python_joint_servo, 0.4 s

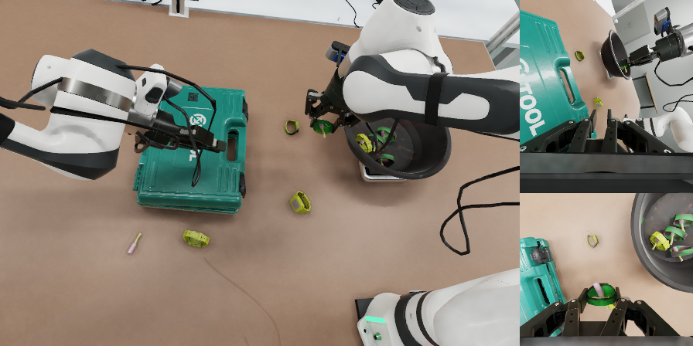R joints 15 -6 6 -138 3 133 38, 438 -315 194, -1 -1 -100, -26 -96 1, 51. L joints 0 31 -57 -119 -105 160 81, 368 -62 191, -2 -91 -41, -34 -38 86, 23. Camera -1 -2 851, 42 -20 -89, -6 -98 20
right.servo_j([0.267, -0.098, 0.113, -2.414, 0.055, 2.322, 0.660])
right.gripper.move(0.051)
left.servo_j([0.006, 0.543, -0.990, -2.076, -1.829, 2.784, 1.407])
left.gripper.move(0.023)

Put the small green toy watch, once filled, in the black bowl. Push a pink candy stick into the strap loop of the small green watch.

right.servo_j([0.172, -0.148, -0.026, -2.488, 0.041, 2.329, 0.240])
right.gripper.move(0.011)
left.servo_j([0.009, 0.317, -0.921, -2.280, -1.568, 2.833, 1.499])
